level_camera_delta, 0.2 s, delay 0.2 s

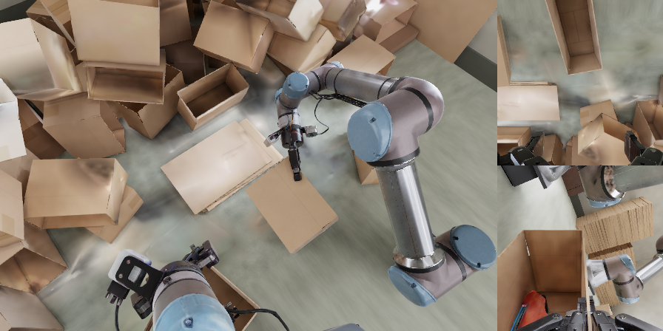R 161 938 447, 9 18 -98, -27 -94 -19, 4. L -140 600 106, -31 86 40, -80 0 -60, 88. Camera 1127, 0 89 46, 100 0 0

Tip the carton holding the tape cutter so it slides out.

R499503503498497503497 L500500500
